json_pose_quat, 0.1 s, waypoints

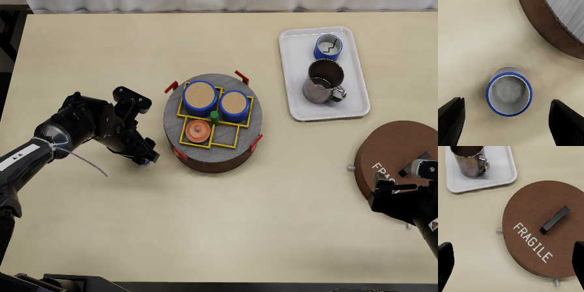R 198 -316 238, 70 -8 -71, -9 -100 2, 99. L 314 190 76, 16 -9 -98, -48 -88 0, 71. Camera 8 -16 849, 37 3 -93, 3 -100 -1
{"right": {"position": [0.198, -0.316, 0.238], "rotation": [0.027, 0.923, -0.039, 0.381], "gripper": 0.099}, "left": {"position": [0.314, 0.190, 0.076], "rotation": [0.022, 0.965, -0.245, 0.090], "gripper": 0.071}}

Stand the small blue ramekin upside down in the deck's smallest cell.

{"right": {"position": [0.198, -0.317, 0.238], "rotation": [0.026, 0.924, -0.037, 0.380], "gripper": 0.100}, "left": {"position": [0.316, 0.188, 0.036], "rotation": [0.019, 0.966, -0.242, 0.086], "gripper": 0.070}}
